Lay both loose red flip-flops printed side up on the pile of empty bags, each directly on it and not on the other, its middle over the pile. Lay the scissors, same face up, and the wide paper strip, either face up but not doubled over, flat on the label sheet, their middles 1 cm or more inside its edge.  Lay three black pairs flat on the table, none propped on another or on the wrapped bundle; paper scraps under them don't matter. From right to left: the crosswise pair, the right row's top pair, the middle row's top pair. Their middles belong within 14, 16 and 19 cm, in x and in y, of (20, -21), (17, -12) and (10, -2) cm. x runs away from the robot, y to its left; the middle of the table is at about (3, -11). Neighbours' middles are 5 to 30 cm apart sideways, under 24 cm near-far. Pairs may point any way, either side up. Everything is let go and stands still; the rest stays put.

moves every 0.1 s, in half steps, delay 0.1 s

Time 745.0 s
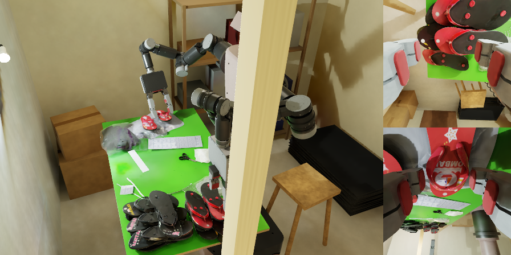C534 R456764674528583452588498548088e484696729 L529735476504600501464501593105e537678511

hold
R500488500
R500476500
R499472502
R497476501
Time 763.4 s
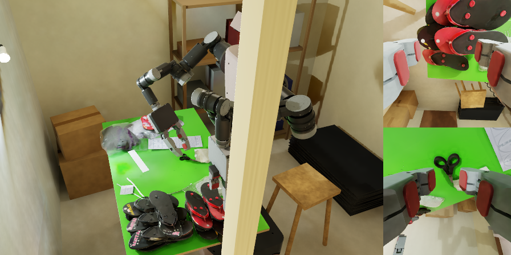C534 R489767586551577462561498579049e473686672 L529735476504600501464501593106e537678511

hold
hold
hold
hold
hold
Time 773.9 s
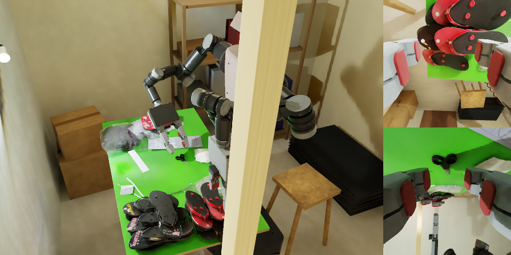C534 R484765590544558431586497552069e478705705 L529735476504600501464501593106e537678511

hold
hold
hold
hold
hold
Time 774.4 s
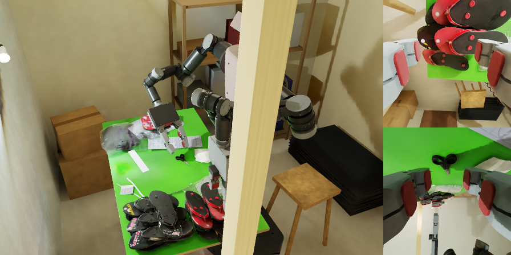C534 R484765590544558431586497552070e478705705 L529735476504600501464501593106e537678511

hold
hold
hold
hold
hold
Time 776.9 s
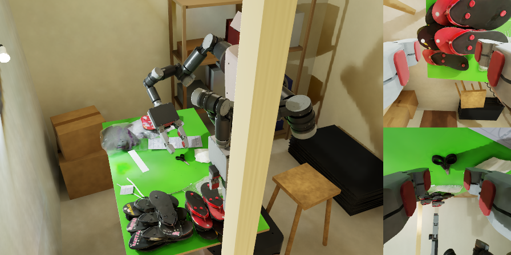C534 R484765590544558431586497552070e478705704 L529735476504600501464501593106e537678511

hold
R500510494500492500500
R500520487497484501500
R500518483498484499500
R500510487500490500500
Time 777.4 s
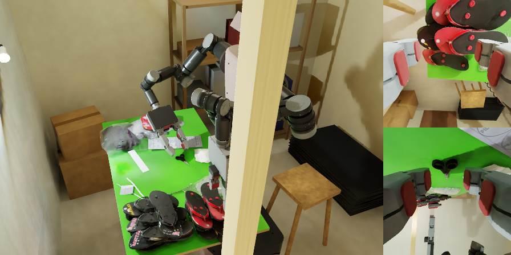C534 R484769588549558435581497559068e477703698 L529735476504600501464501593106e537678511

R502508488
R505514491
R507516492
R504510495
R501506498
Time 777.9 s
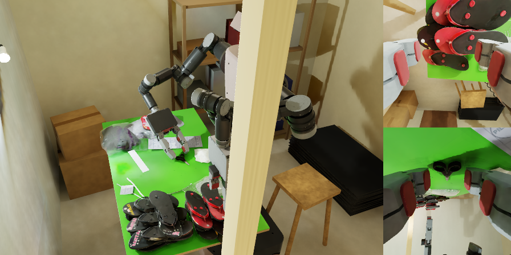C534 R485771586550558436580497560068e476702692 L529735476504600501464501593106e537678511

R500508500
R500506500500500500496
R500502500500500500494
R500502500500500500489
R500500500500500500487
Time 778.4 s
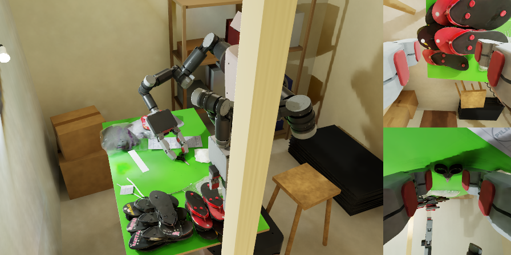C534 R485772586550558436580497560051e476702692 L529735476504600501464501593106e537678511

R502500501500500500508
hold
R500500500500500500506
hold
hold
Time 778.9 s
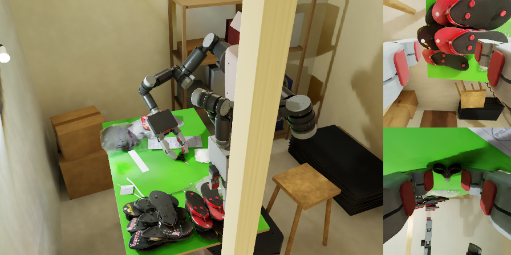C534 R485772586550558436580498560049e476702692 L529735476504600501464501593106e537678511

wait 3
R500494500
R500488500
R500480500
R500474500
R500472500
R500482500
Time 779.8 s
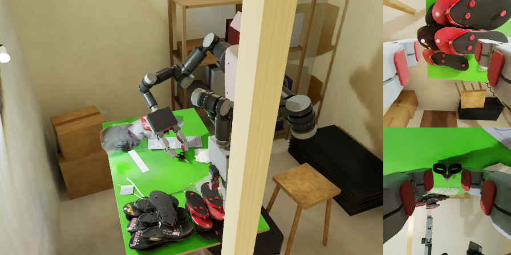C534 R485767586550558436580497560049e476701693 L529735476504600501464501593106e537678511

R500494500
hold
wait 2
R484498509500502500500e499500502
R442494536505510504500e503504514
R394490570510522508500e507508532
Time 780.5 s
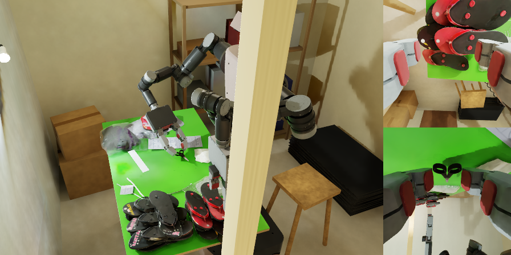C534 R480766589548560435582497558049e476701696 L529735476504600501464501593106e537678511

R363490601514532509500e512512543
R357496622517536511500e513512541
R379498615516534508500e513510535
R424498581511524504500e509506522
R471498532504510501500e504502508
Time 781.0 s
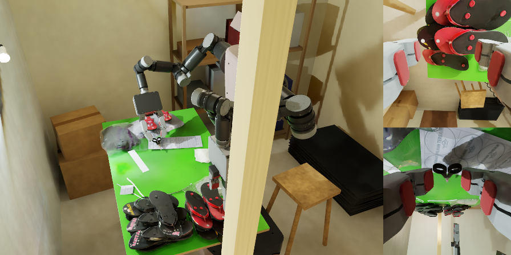C534 R449765616525571434595497532049e478703703 L529735476504600501464501593106e537678511

R496500505
hold
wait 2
R498512499
R498522499
R500524500
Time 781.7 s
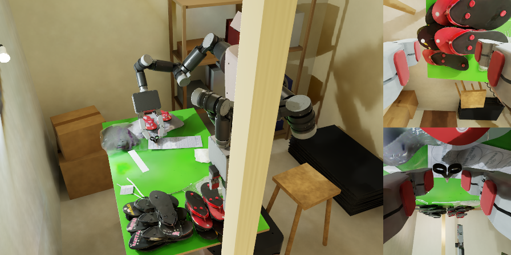C534 R448767617524571434595497532049e479704704 L529735476504600501464501593106e537678511

R500520500
R502512501499500502523
R502504501499500502523
R500500500500500500506
hold
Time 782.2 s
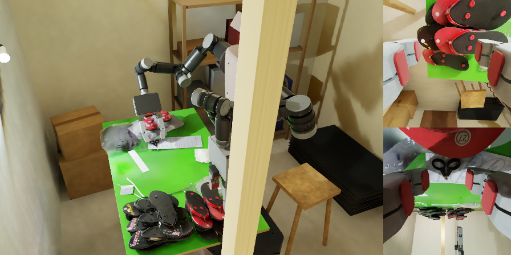C534 R449770617524571434595498532065e480705704 L529735476504600501464501593106e537678511

hold
hold
hold
hold
hold
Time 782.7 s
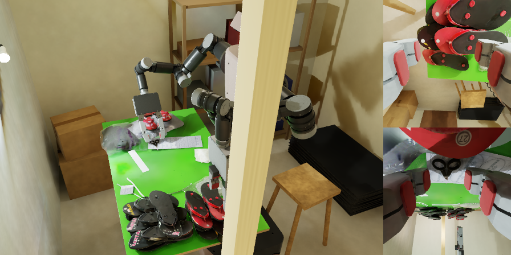C534 R448770617524571434595498532069e480705704 L529735476504600501464501593106e537678511

hold
hold
hold
hold
hold
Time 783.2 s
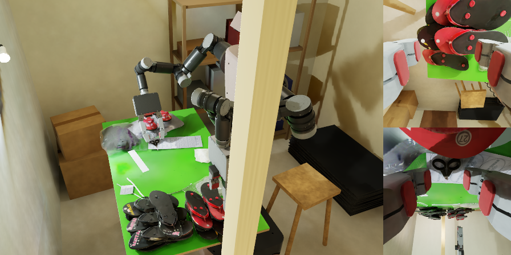C534 R448770617524571434595498532069e480705704 L529735476504600501464501593106e537678511

hold
hold
hold
hold
hold
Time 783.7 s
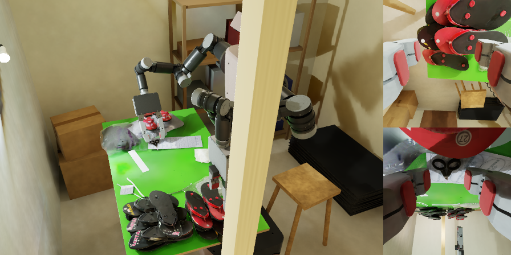C534 R448770617524571434595498532067e480705704 L529735476504600501464501593106e537678511

hold
hold
hold
hold
hold
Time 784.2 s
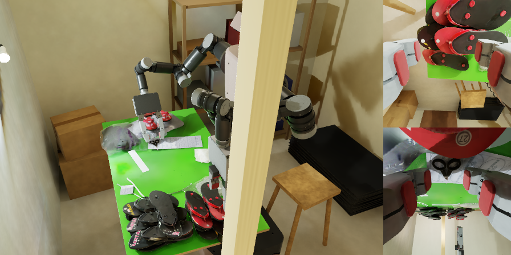C534 R448770617524571434595498532070e480705704 L529735476504600501464501593106e537678511

hold
hold
R500500500500500500505
hold
hold
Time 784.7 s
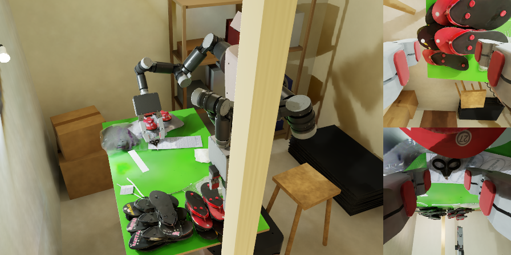C534 R448770617524571434595498532067e480705704 L529735476504600501464501593106e537678511

hold
hold
hold
hold
hold
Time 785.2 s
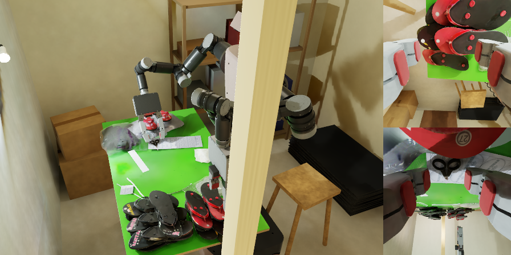C534 R448770617524571434595498532070e480705704 L529735476504600501464501593106e537678511

hold
hold
hold
hold
hold
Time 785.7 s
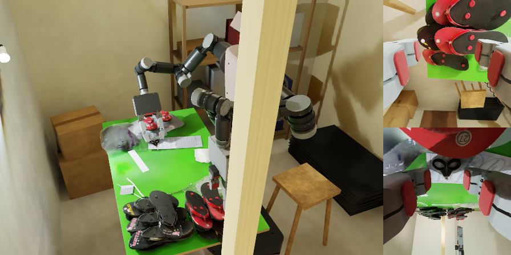C534 R448770617524571434595498532071e480705704 L529735476504600501464501593106e537678511

hold
hold
hold
R500488500
R500476500
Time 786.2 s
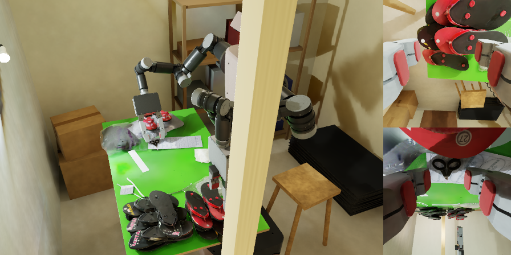C534 R448769617524571434595498532067e480705704 L529735476504600501464501593106e537678511

R500474500
R500474500
R500472500
R498474499
R498480499500500500460
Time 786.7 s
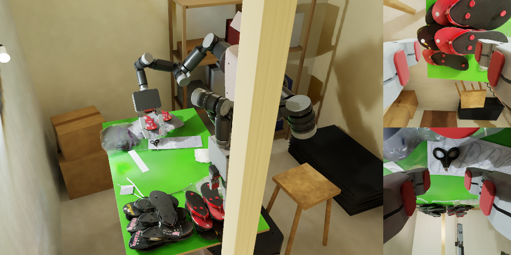C534 R448762617524571434595498532069e479703704 L529735476504600501464501593106e537678511

R500484500500500500460
R499490502500500500507
hold
hold
hold
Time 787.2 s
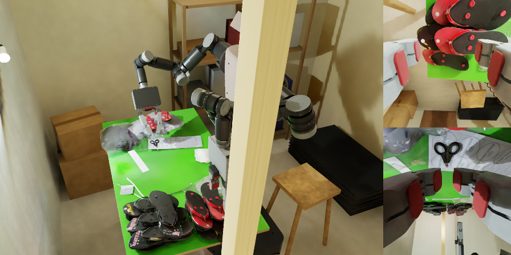C534 R448760617524571434595498532029e478702704 L529735476504600501464501593106e537678511

hold
hold
hold
hold
hold
